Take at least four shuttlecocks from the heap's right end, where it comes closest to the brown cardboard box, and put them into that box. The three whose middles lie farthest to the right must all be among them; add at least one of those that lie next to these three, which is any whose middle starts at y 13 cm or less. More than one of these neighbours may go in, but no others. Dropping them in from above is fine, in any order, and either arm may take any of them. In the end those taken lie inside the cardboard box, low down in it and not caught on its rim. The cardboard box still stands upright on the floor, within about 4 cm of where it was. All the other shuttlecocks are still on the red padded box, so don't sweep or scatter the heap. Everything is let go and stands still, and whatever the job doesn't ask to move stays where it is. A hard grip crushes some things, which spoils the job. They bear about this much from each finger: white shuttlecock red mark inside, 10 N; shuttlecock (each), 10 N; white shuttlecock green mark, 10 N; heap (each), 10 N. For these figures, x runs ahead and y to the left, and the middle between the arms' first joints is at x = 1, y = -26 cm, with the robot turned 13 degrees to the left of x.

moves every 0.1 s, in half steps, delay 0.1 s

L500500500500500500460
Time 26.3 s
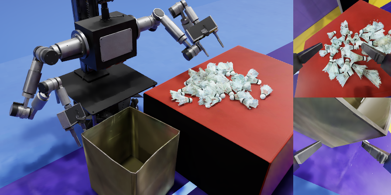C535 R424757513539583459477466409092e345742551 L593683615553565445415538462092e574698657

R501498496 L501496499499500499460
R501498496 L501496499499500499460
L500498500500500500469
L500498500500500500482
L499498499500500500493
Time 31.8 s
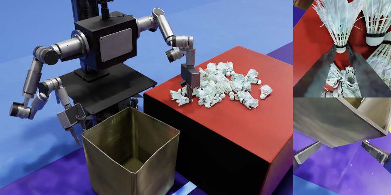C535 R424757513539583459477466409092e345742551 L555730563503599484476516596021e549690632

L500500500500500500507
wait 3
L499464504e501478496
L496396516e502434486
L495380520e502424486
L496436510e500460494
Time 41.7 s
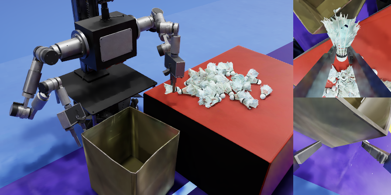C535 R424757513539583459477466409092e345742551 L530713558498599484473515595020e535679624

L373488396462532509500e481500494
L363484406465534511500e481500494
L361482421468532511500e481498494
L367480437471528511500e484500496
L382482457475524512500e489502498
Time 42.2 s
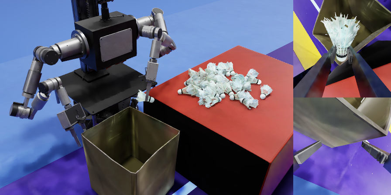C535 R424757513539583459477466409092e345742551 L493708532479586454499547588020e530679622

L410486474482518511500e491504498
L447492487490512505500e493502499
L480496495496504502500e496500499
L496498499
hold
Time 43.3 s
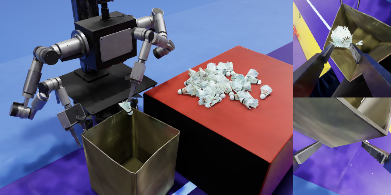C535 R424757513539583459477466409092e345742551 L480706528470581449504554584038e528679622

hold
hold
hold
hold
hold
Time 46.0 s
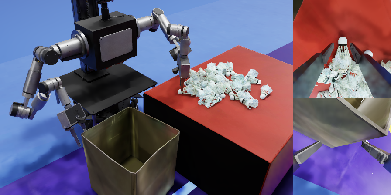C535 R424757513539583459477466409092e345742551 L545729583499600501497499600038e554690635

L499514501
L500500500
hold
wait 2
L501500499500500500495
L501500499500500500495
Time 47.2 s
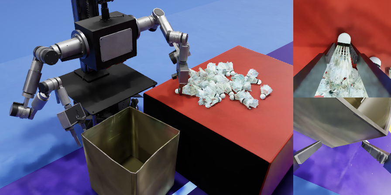C535 R424757513539583459477466409092e345742551 L545730583499600501498499600031e553695636

L500500500500500500495
L500500500500500500507
hold
hold
hold
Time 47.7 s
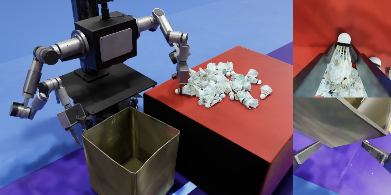C535 R424757513539583459477466409092e345742551 L545730583499600501498499600030e553692635

hold
L496464499e497474489
L486396498e488424472
L479382499e485412469
L487436499e491454486
L497486500
hold
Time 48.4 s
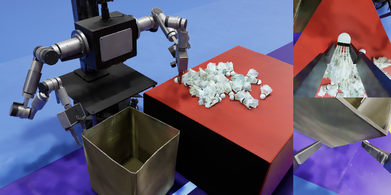C535 R424757513539583459477466409092e345742551 L543712583500600500497500600030e551682631

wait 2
L493500490497502500500e497500497
L470504464492508503500e488498492
L441508432483514506500e477498487
L411510405475520507500e468498481
L388506386469526507500e460496479
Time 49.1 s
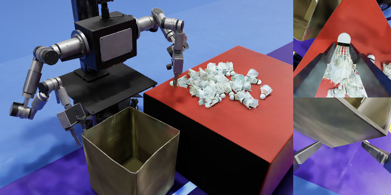C535 R424757513539583459477466409092e345742551 L534713573496600491504509599030e548681630

L369500379465530509500e455494478
L356492378462532511500e451494479
L350484386461534510500e448494479
L350476397462532509500e450492481
L361470415465528509500e453490484
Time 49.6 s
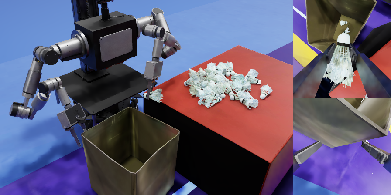C535 R424757513539583459477466409092e345742551 L498712542481590462529542586030e536680624

L380470436469522507500e461494489
L408474456476518505500e470494491
L445484474487512502500e480496495
L478494491e491496498
L496498499
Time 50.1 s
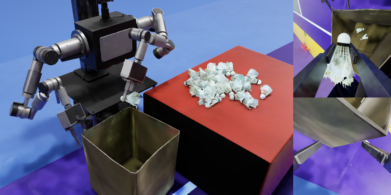C535 R424757513539583459477466409092e345742551 L474706529469580448540560569030e528679622

hold
hold
hold
L499500499499500501514
L500500500499500501514
L500500500500500500508
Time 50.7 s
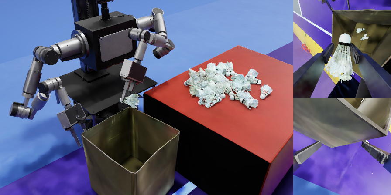C535 R424757513539583459477466409092e345742551 L474706529469580448540561569040e528679622

Le489508498
Le490510499
hold
hold
hold
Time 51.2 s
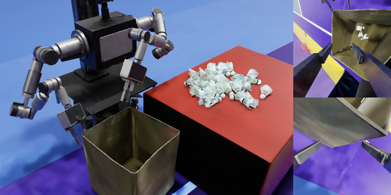C535 R424757513539583459477466409092e345742551 L474706528469580448540560569044e527680622

hold
hold
L509504505503498500500e504502501
L533510523507498498500e517506505
L567520543514498494500e537510510
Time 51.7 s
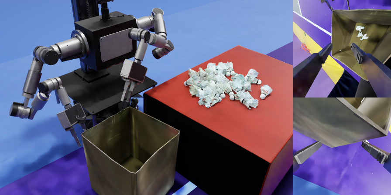C535 R424757513539583459477466409092e345742551 L476706530470580449539559570044e529680622

L599528564521498492500e555510518
L621528584525498490500e570514524
L639528606526500489500e579516532
L649524624529500486500e585516540
L654518637531500485500e585512546
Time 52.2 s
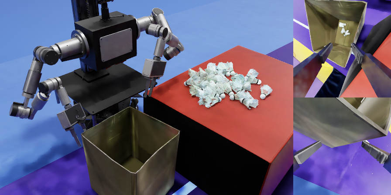C535 R424757513539583459477466409092e345742551 L509714555479593470544537582044e546684630

L652510645529502483500e583510552
L648504650528504482500e579508556
L638498646525504482500e570506557
L619492634523502483500e560504553
L597490614519502485500e547500546
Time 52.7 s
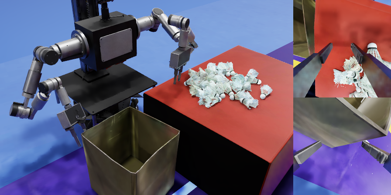C535 R424757513539583459477466409092e345742551 L545714593494600494550509586044e565686642

L573492586514502488500e535500535
L542494552508500494500e521500522
L516498521e506500508
L503500503
hold
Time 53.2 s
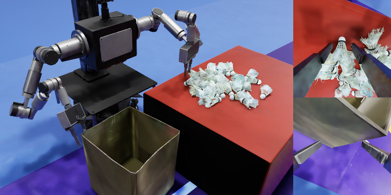C535 R424757513539583459477466409092e345742551 L555713605499600501551500586044e571688649

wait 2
L506536497497504494500e505526513
L507602495491512486500e513570539
L501616499491514486500e512580546
L499560504497508494500e504540525
L500512503
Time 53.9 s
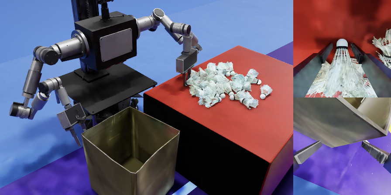C535 R424757513539583459477466409092e345742551 L556729605506600496557500582044e572697654

hold
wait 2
L500500500500500500495
L500500500500500500495
L500500500500500500495
L500500500500500500495
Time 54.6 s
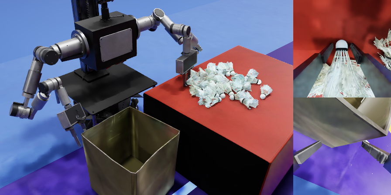C535 R424757513539583459477466409092e345742551 L556730605506600496558500582040e573698655

L500500500500500500495
L500500500500500500495
L500500500500500500495
L500500500500500500495
L500500500500500500495
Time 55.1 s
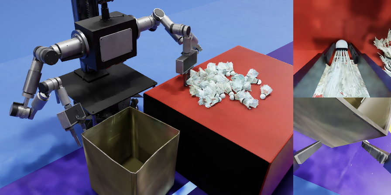C535 R424757513539583459477466409092e345742551 L556730605506600496558500582032e573698655

L500500500500500500495
L500500500500500500495
L500500500500500500495
L500500500500500500495
L500500500500500500495
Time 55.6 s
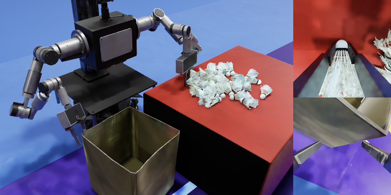C535 R424757513539583459477466409092e345742551 L556730605506600496558500582026e573698655

L500500500500500500495
L500500500500500500495
L500500500500500500495
L500500500500500500507
hold
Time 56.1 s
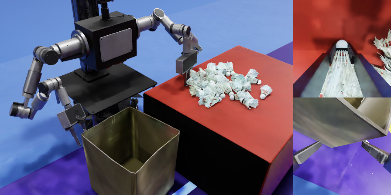C535 R424757513539583459477466409092e345742551 L556730605506600496558500582024e573697655

hold
hold
L499464499e501474487
L494396503e500426467
L492380506e497414465
L494436503e498454482
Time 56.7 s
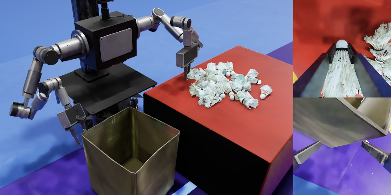C535 R424757513539583459477466409092e345742551 L556714605507600495557501582024e573690651

L499486501
hold
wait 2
L493502490499500501500e496500496
L469506463495502506500e485502484
L439510430489502512500e472502469
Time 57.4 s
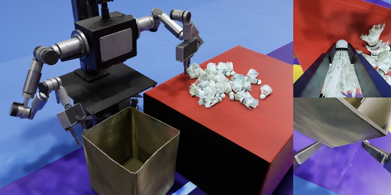C535 R424757513539583459477466409092e345742551 L554712604506600494558502581024e571685648

L412510400485504516500e459500456
L387510377482506519500e445498447
L370508364480506519500e434496442
L357504357477506519500e424494441
L350498356474508517500e417492443
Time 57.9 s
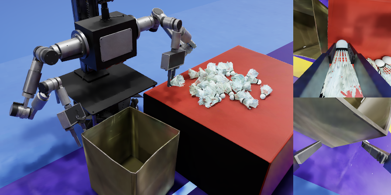C535 R424757513539583459477466409092e345742551 L526715574489597479559523577024e558684637

L347492362472510515500e413488447
L349486375472510512500e413486455
L357482390475508510500e415484462
L373480408476508508500e422484469
L394478426479508505500e437488480
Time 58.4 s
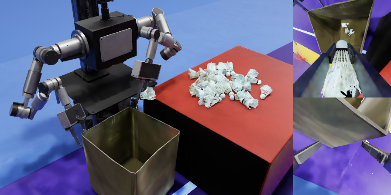C535 R424757513539583459477466409092e345742551 L488712541476587458560548564024e537682625

L422482449483506504500e453490486
L452488472490504502500e474494493
L483496489e489498498
L497498497
hold
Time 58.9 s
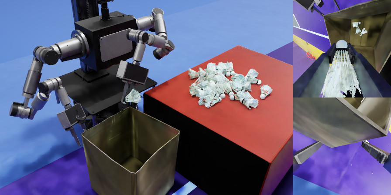C535 R424757513539583459477466409092e345742551 L474709531472582450561555557024e528680622

hold
hold
L500500500499500499540
L500500500500500500540
L500500500500500500540
L500500500500500500540e489514500
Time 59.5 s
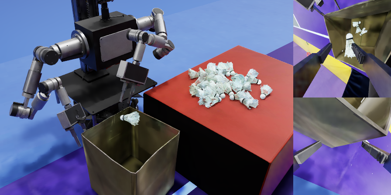C535 R424757513539583459477466409092e345742551 L474709531472582450561555557053e528680622

L500500500500500500532e489514500
L499502501500500500519
L500500500500500500506
hold
hold
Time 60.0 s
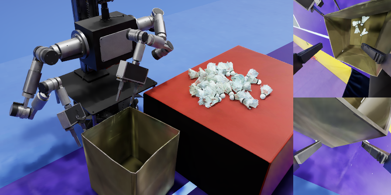C535 R424757513539583459477466409092e345742551 L474709531472582450561555557092e526681622

hold
L506496503503492506500e501500501
L517486511513476518500e507490501
L528472520525460532500e511478500
L529460527531454537500e513472501
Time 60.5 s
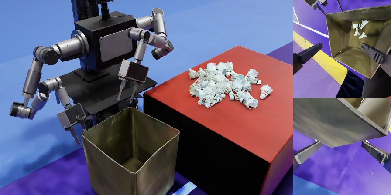C535 R424757513539583459477466409092e345742551 L476707533470583452548556568092e527680622

L525462529528460534500e510474501
L515474519519474523500e507484501
L506490508509490508500e503490500
hold
hold
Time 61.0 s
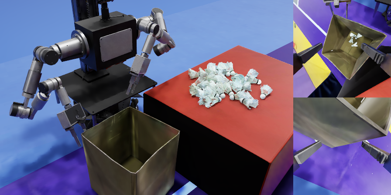C535 R424757513539583459477466409092e345742551 L480701537464584459517549585092e529675622

hold
hold
hold
hold
hold
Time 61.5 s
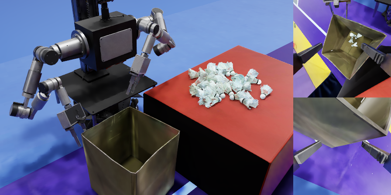C535 R424757513539583459477466409092e345742551 L480701537464584459517549585092e529675622

hold
hold
hold
hold
hold
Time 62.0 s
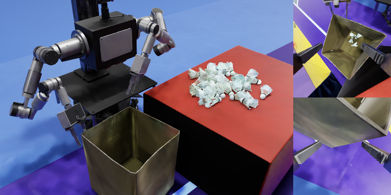C535 R424757513539583459477466409092e345742551 L480701537464584459517549585092e529675622

hold
hold
hold
hold
hold
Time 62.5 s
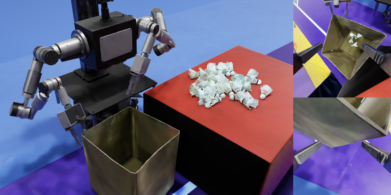C535 R424757513539583459477466409092e345742551 L480701537464584459517549585092e529675622

done
